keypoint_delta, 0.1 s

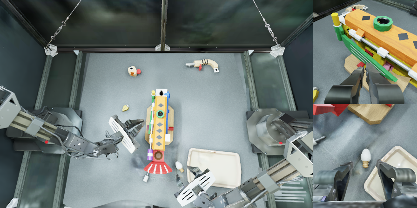R 103 769 -25, -27 86 43, 83 -2 56, 43. L -57 710 164, 66 53 54, 64 -1 -77, 0. Camera 828, 0 95 32, 100 0 0

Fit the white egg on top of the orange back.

R499508504497500498506501502 L500500500500500500500500500
